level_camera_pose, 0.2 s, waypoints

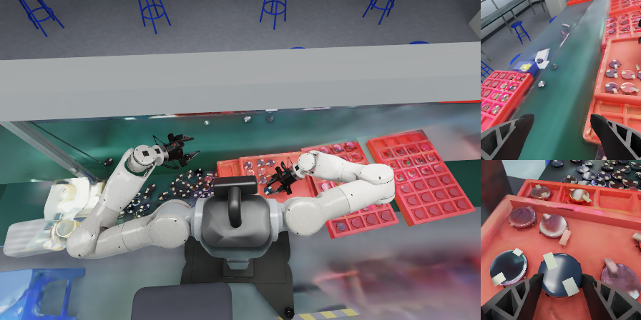R 152 1153 436, -66 71 -25, -35 0 94, 38. L -204 930 556, 66 53 53, 43 31 -85, 57. Camera 1253, 0 89 46, 100 0 0
R538788359434571475465500594038 L449733389566553553543531415057

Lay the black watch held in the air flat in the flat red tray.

R538788359434571475465500594000 L433743391559549565563523426058
